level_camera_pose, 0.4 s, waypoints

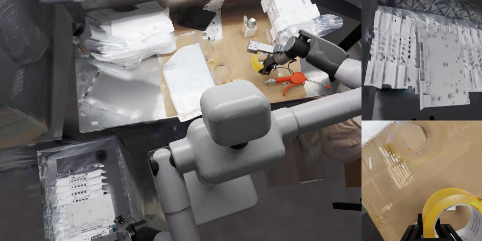R 360 1269 553, -24 97 8, 34 1 94, 19. L -292 1480 -121, -47 88 5, -25 -19 95, 22. Camera 1357, 0 97 24, 100 0 0
R590817388476597508534501594019 L427870220453588505475481595022

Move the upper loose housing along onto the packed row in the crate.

R589824389481598508534499594000 L425875220453588505475481595022
